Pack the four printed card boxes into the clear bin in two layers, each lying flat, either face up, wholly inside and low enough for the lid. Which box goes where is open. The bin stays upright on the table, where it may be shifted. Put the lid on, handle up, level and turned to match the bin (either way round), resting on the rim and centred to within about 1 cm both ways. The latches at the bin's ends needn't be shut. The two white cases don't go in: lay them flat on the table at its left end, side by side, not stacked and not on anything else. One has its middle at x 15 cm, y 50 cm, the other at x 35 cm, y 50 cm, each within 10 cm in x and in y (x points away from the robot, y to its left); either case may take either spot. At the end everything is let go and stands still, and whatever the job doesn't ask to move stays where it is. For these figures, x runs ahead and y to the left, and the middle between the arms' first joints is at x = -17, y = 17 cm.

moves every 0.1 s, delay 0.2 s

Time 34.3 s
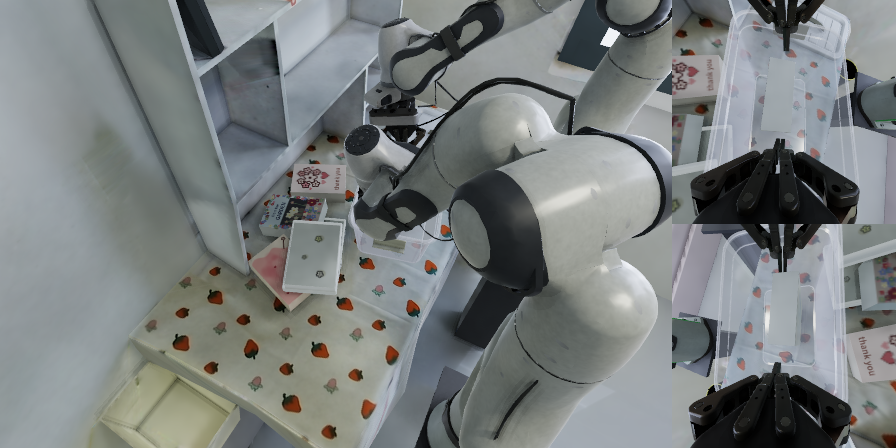C553 R553712463514595472405521525000e629579434 L541715420528592527595478476002e558582315

R495540489496500501500 L498529498
R495540490496499501500 L497526498499501503500
R496530491496499500500 L496517498499501503500
R496521492497499500500 L495509497499501503500
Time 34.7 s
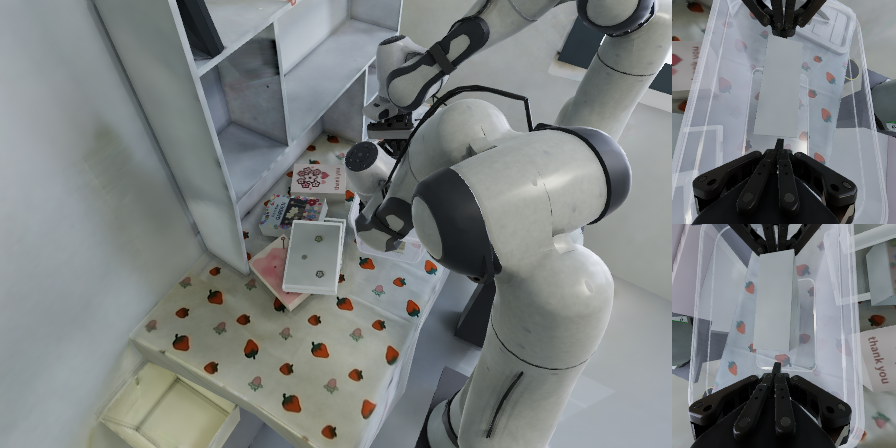C553 R553722462513595472406521525000e623580436 L543725420529592527594477477000e551585320

R495513493497500501500 L493502497499502503500
R494507493497500501500 L492498496499502504500
R495505493497500501500 L492497496499502504500
R495505493497500501500 L493498495499501504500
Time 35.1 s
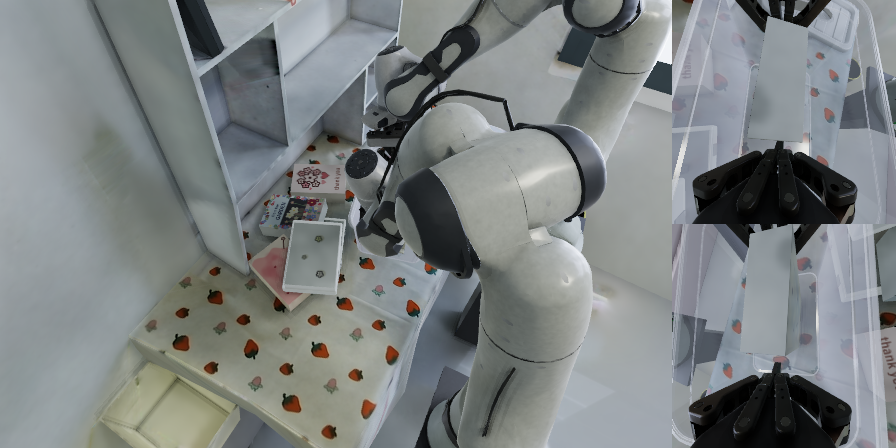C553 R553727462514595472406522525000e619582438 L543729421530591528594476477000e547587323

R496506494497499501500 L495498495499501503500
R497506497 L497497496
R498505499 L498496496
R498503501 L499496497
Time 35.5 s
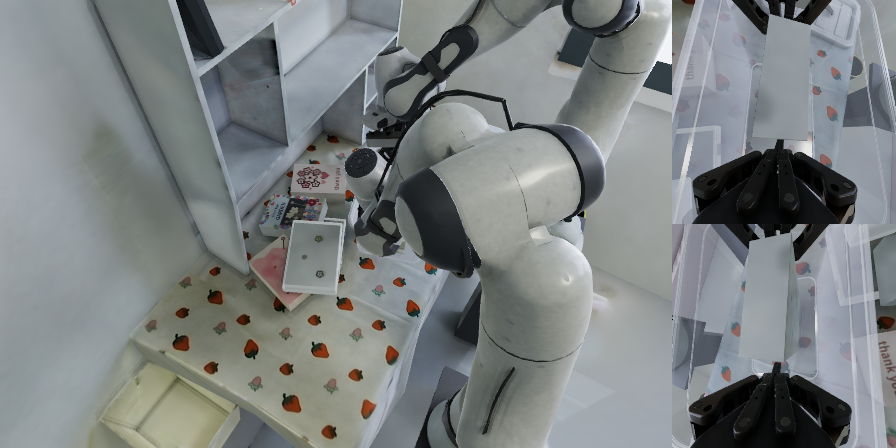C553 R552727460513595470405521525000e618582438 L542729420529592527594478475000e547587323

R498500501 L500496497
R498499501 L501498496
R499498501 L501500495
L502501494
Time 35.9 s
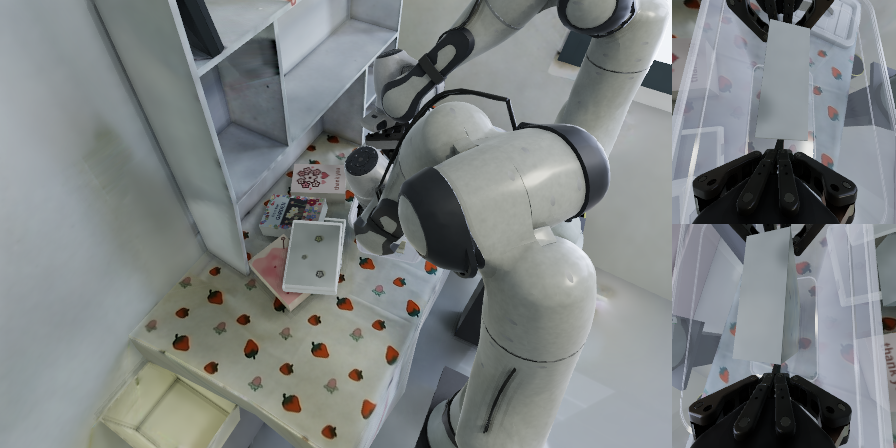C553 R552729460513594470405521524000e617582439 L541728421527592527595479475000e548587323

L502502495
L501501497
hold
hold
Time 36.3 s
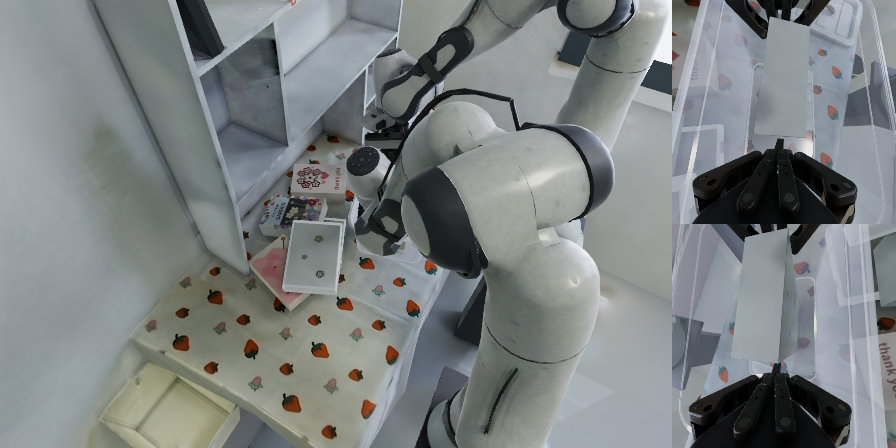C553 R551729460513594470405521524000e617582439 L541728420527592527595479476000e549586322

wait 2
R501499496498503501500 L497500502499503503500
R500500494497507503500 L493500504498506507500
R499500491497507504500 L492500508498507508500
R501501490497507504500 L494499513498506508500
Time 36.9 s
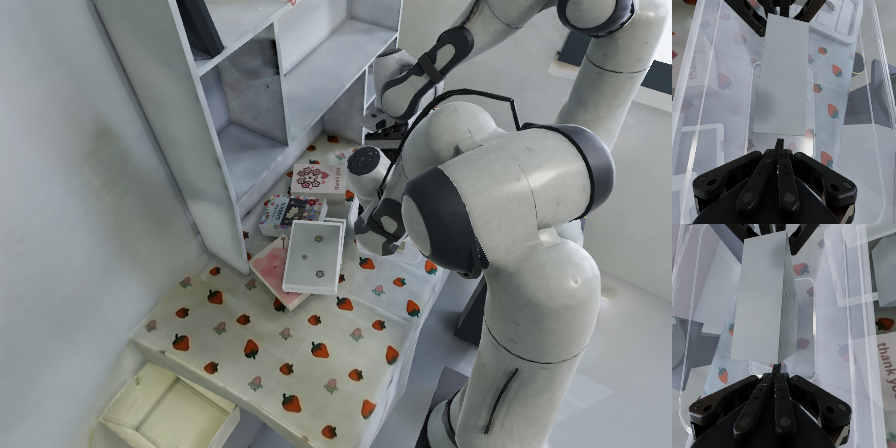C553 R551728460512594468405521525000e617582439 L541729419526593525595481474000e549586322

R502501490499505503500 L498498518500504505500
R502501489500503502500 L502498520
R500500486 L504495523
R498499481 L505494525
